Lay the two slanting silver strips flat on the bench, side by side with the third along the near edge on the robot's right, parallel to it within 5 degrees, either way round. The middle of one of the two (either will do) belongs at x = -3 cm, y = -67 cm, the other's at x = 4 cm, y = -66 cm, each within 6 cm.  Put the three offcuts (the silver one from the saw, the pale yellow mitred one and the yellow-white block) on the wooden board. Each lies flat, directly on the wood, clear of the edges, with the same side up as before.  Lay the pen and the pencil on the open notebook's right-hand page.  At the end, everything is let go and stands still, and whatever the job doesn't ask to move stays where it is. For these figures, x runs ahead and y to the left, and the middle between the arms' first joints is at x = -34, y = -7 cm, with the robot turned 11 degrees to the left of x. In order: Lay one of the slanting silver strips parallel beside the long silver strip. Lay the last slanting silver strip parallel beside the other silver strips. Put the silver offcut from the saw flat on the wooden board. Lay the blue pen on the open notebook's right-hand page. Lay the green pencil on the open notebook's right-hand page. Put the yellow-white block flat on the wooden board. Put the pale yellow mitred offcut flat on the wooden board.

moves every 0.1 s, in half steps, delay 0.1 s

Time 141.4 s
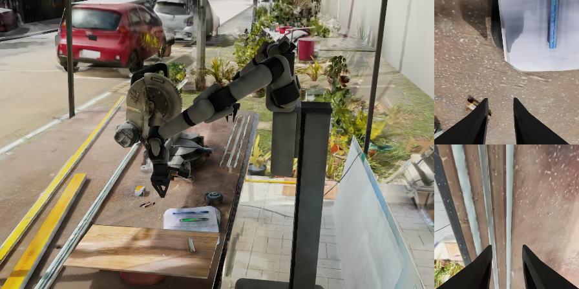C520 R518684846502599514401500514030e565577791 L446696640503600504495505400024e504594622

L485502520497504508500
L485502520497504510500
L485502522497504510500
L485502520497506508500
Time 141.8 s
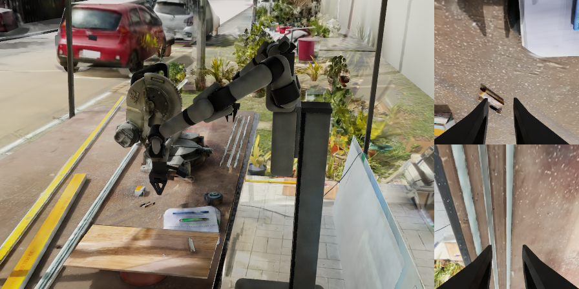C520 R518684846502599514401500514030e565577791 L443696646496600506493505400024e504594623

L488504512495504507500
L488504516497504508500
L487502520497504508500
L485502520497504508500
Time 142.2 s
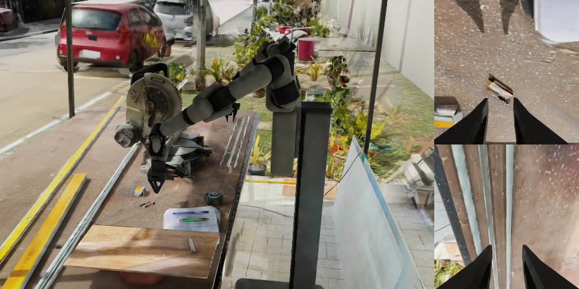C520 R518684846502599514401500514030e565577791 L439696649490599506491505401024e503594623

L483504521497504510500
L483502523497504510500
L485504522497504510500
L485504520497504510500
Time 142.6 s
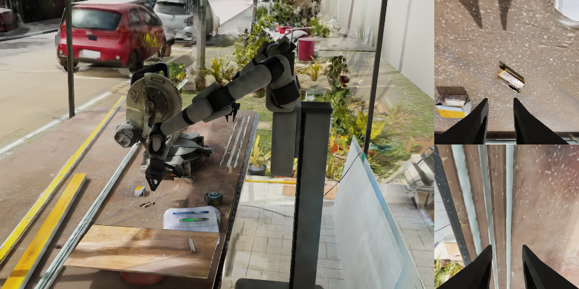C520 R518684846502599514401500514030e565577791 L436695653484598507489505401024e503594624

L490504516497504506500
L490506516497504506500
L487506520497504508500
L485506522497504508500
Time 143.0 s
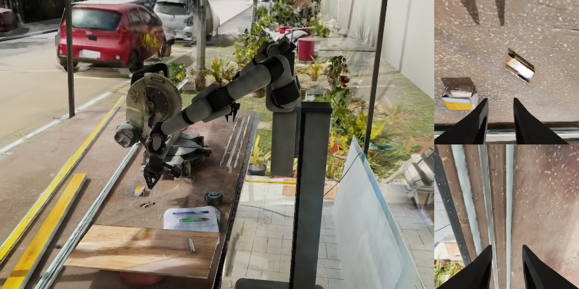C520 R518684846502599514401500514030e565577791 L432695657478597507486504401025e502594625

L485504524497504508500
L483504525497502510500
L483502521497502510500
L485504522497504510500
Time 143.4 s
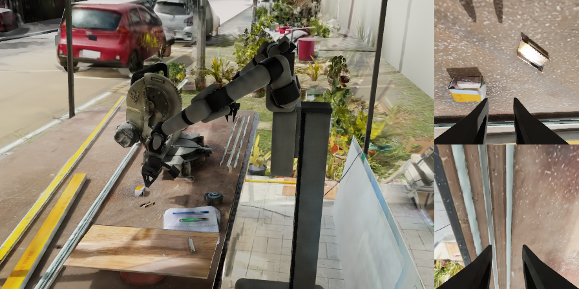C520 R518684846502599514401500514030e565577791 L428695662471595508483503401025e501596627

L487504520499502508500
L489504522499502508500
L487502520497502508500
L487502520497502508500
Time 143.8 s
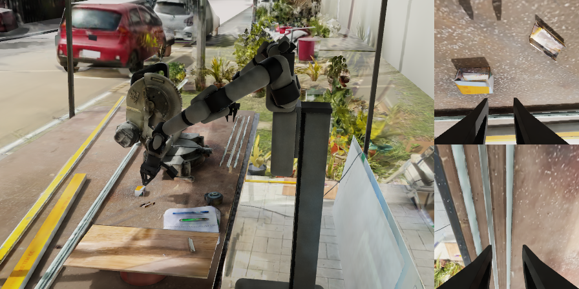C520 R518684846502599514401500514030e565577791 L425695666465593509482502402025e501597629

L487504520499502508500
L488504516499502506500
L490504514499502506500
L489502510
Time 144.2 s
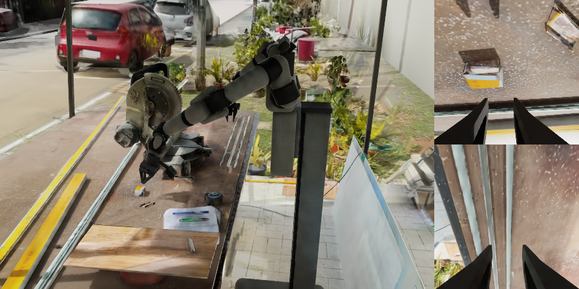C520 R518684846502599514401500514030e565577791 L422695671460591510479502402025e500598630

L491502507499500504500
L491502507499500504500
L491504507499500504500
L491504505499500504500
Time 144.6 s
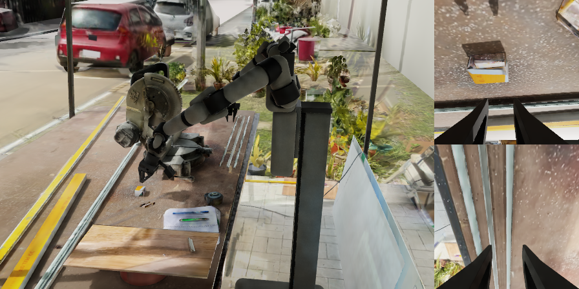C520 R518684846502599514401500514030e565577791 L421695673458590511478501402025e499599631

L493504505499500504500
L493502505499500504500
L493502505
L493502505499500504500
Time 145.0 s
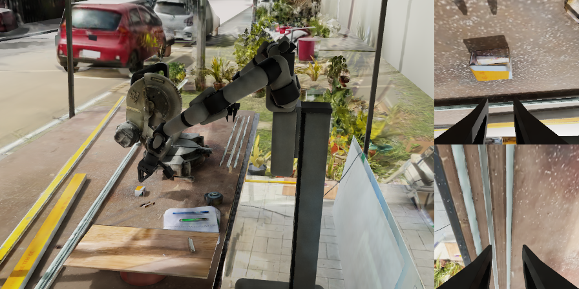C520 R518684846502599514401500514030e565577791 L419695674456589511478501403025e499599632

L493502505
L495504505499500504500
L495504507
L495504505499500504500
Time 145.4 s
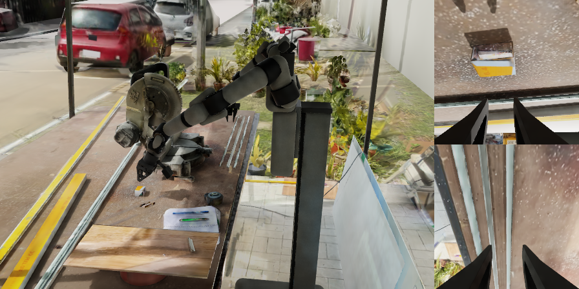C520 R518684846502599514401500514030e565577791 L418695676453588511477501403025e499600633

L493502505
L493502505499500504500
L496502503
hold
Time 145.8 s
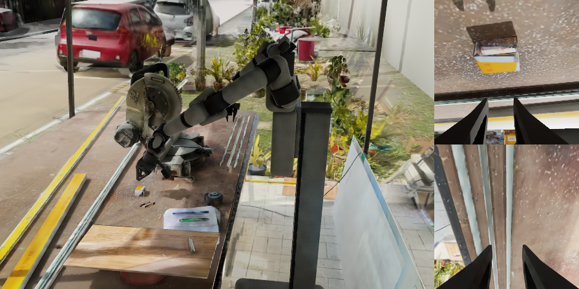C520 R518684846502599514401500514030e565577791 L416695677451587512476500403025e499600634

L502504498
L501504496
L501504496
L499504496
L499502496
hold
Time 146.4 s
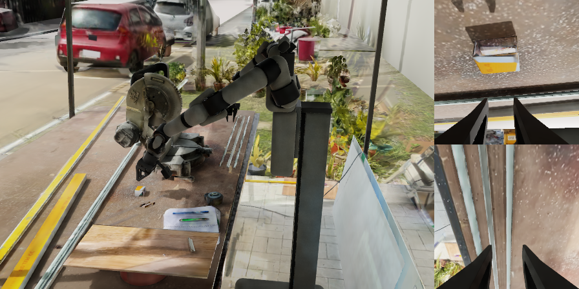C520 R518684846502599514401500514030e565577791 L416695677451586512477500403025e499601634

hold
hold
hold
L500512502500494500540
L500522502500488500540
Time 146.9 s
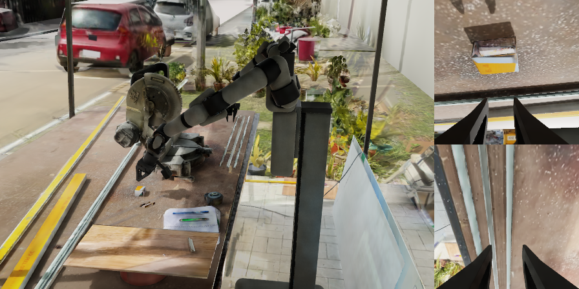C520 R518684846502599514401500514030e565577791 L416695677451586511477499403025e499601634

L503520508502492498539
L503518508502492498521
L499516504500488500509
L499518504502488500500
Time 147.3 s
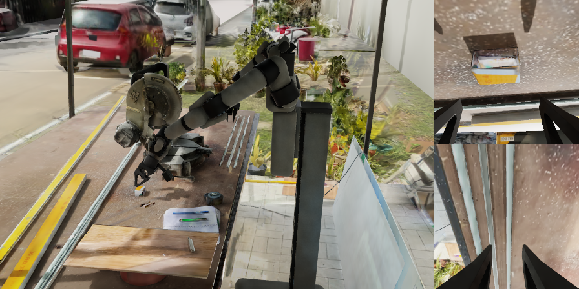C520 R518684846502599514401500514030e565577791 L417699677450586508482498402076e498603635

L503520506502494498500
L500518502
L498514502
L499512504502498500500
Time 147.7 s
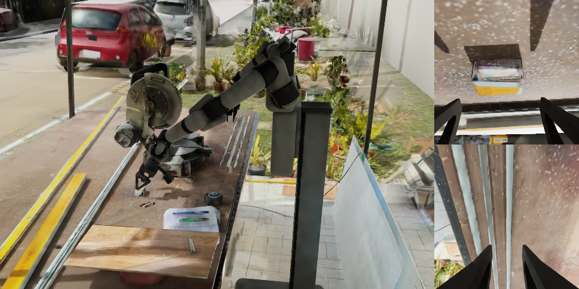C520 R518684846502599514401500514030e565577791 L417703678450587505487498401077e498606636

L499510504
L498510502
L498510502
L499510504502498500500
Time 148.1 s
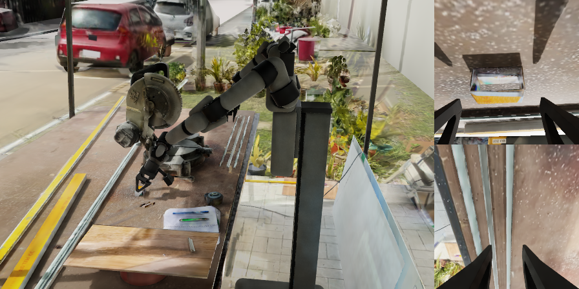C520 R518684846502599514401500514030e565577791 L417705677450587504488498401077e498608637

L499508506
L499508506
L499508504
L499508504
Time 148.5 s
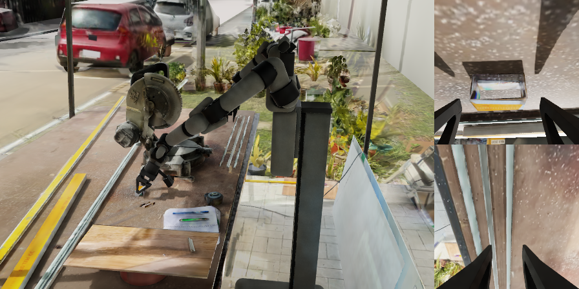C520 R518684846502599514401500514030e565577791 L417707678450587504489498401077e498609638

L499510506
L499508506
L499508506504498501500
L499506508
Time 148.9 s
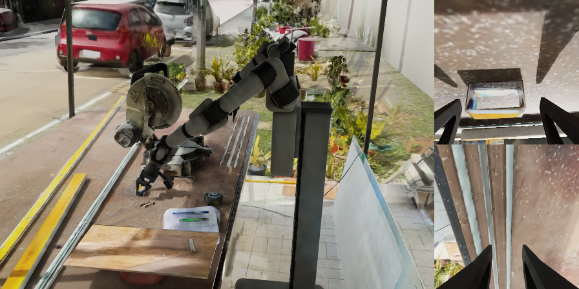C520 R518684846502599514401500514030e565577791 L417709677450587503490497401077e498610639

L501504506
L499502506
L499498504
L499498504
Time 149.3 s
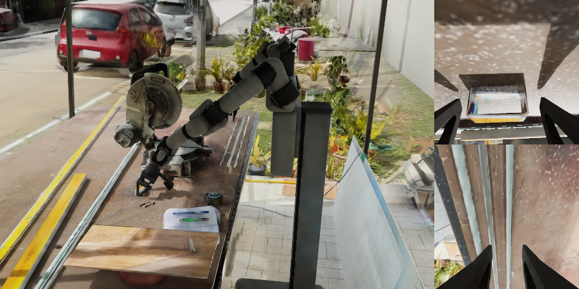C520 R518684846502599514401500514030e565577791 L417710678450586503491498400077e498611639

L499498504
L499498504
L499498504
L499500504
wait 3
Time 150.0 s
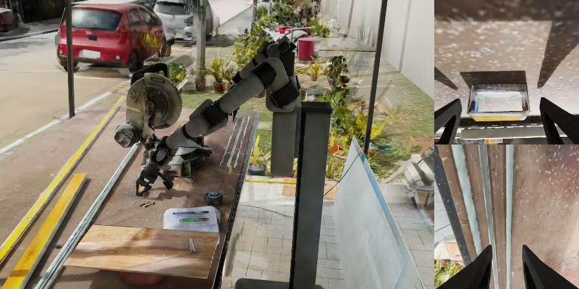C520 R518684846502599514401500514030e565577791 L416710678450586504491499400077e498611639

hold
hold
L500500500500500500460
L500498500500500500460
L500500500500500500460
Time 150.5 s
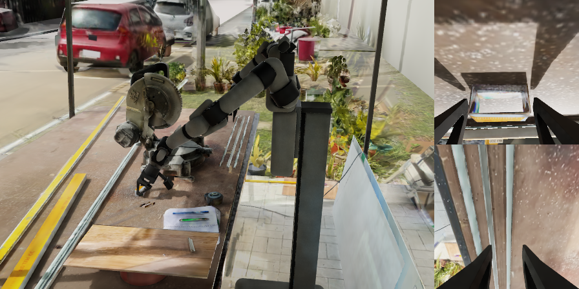C520 R518684846502599514401500514030e565577791 L416710678450586504491499400056e498611639

L500500500500500500460
L500498500500500500460
L500498500500500500460
hold
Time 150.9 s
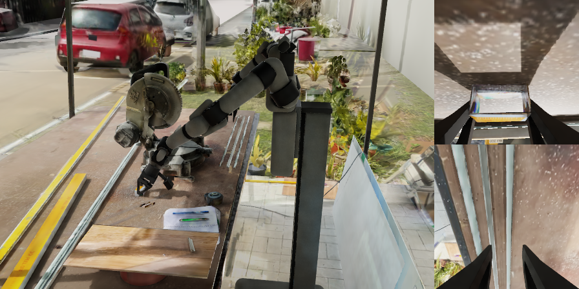C520 R518684846502599514401500514030e565577791 L416710678450586504491499400048e498611639

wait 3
L502490498
L502478498
L499468494
L498468486
L500472482
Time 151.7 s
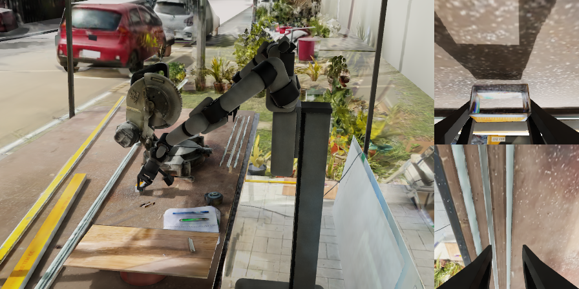C520 R518684846502599514401500514030e565577791 L417705680450586507489502401048e498609637

L500472484
L502472486
L500482486
L503488477
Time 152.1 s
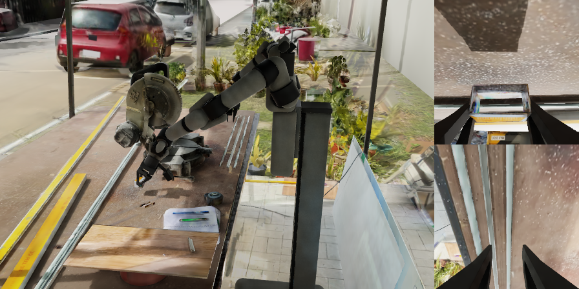C520 R518684846502599514401500514030e565577791 L416699679449586507489502401048e498604635

L506488471496496499490
L505484465496494499490
L503480463494494499490
L505482465494494499490
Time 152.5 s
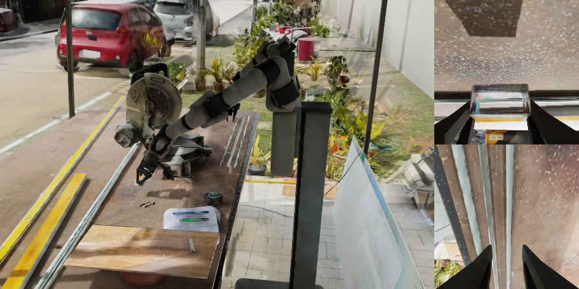C520 R518684846502599514401500514030e565577791 L417696676450586506491501400048e499602632

L505482465496494501490
L505482465496494501490
L505488461496492501490
L504492459496492501490
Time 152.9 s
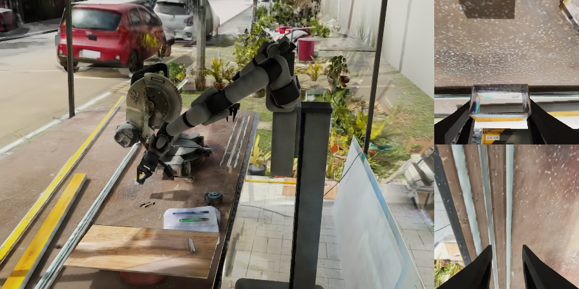C520 R518684846502599514401500514030e565577791 L418693671450586504493501400048e501598628

L506498459496494499490
L506498459496494499490
L507496461498494500490
L509498464498494500490
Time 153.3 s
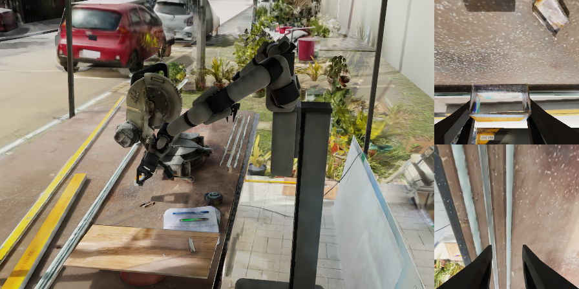C520 R518684846502599514401500514030e565577791 L419692665450586502496500400048e502596625

L507498463498492500490
L504496473
L504496471
L508496469498494498490
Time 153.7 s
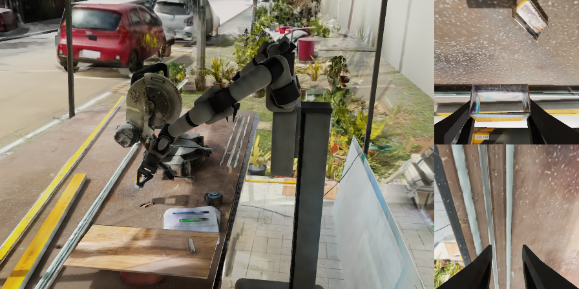C520 R518684846502599514401500514030e565577791 L420691660449586500499500400048e504595622

L509498462498494498490
L507496463500494500490
L507498463498494500490
L508498467500494500490
